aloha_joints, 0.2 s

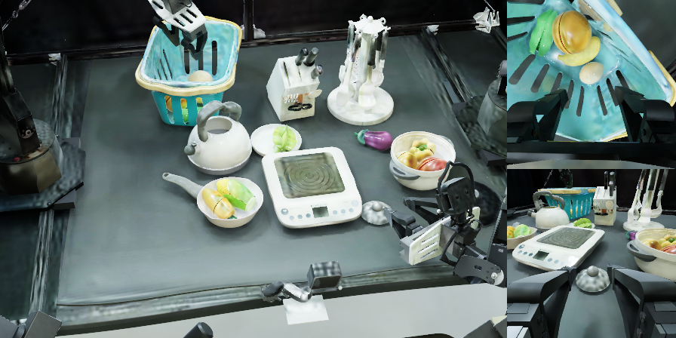R joints 62 46 2 -55 108 148, -213 -168 58, 89 43 -14, 43 -90 -2, 34. L joints 36 0 23 1 48 5, 237 155 131, 19 -23 -95, 86 51 5, 61. Camera -1005 192 887, 74 -11 -66, -14 -99 0
[0.632, 0.005, 0.398, 0.026, 0.842, 0.080, 1.00, 1.087, 0.796, 0.034, -0.961, 1.880, 2.589, 0.57]

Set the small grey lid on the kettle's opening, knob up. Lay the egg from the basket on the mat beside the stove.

[0.632, -0.006, 0.391, 0.021, 0.840, 0.075, 1.00, 1.064, 0.809, 0.062, -0.981, 1.858, 2.613, 0.55]
